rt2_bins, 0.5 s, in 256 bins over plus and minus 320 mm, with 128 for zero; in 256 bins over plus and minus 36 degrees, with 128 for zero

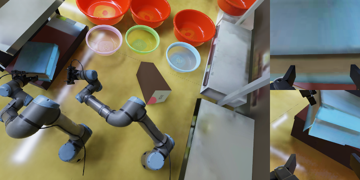R 575 480 204, 13 85 -51, 93 8 37, 88. L 546 750 175, 74 4 -68, 6 -100 1, 88. Camera 9 -20 1369, 41 -7 -91, 9 -99 12

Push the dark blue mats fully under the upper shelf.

0 128 128 128 128 128 128 0 155 143 128 128 128 100 0
